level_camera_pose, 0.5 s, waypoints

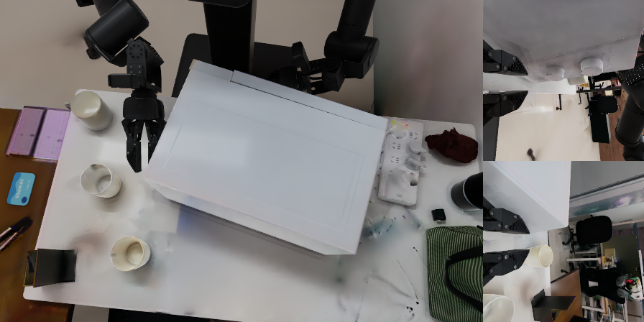R -223 729 195, -2 37 -93, -99 9 6, 27. L 11 839 441, -95 32 -5, -1 11 99, 27. Camera 915, 0 96 28, 100 0 0
R444682299498537407401509506027 L503710360405532495499511599027

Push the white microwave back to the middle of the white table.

R447681298500535406401513504028 L502708354405530491495514599028
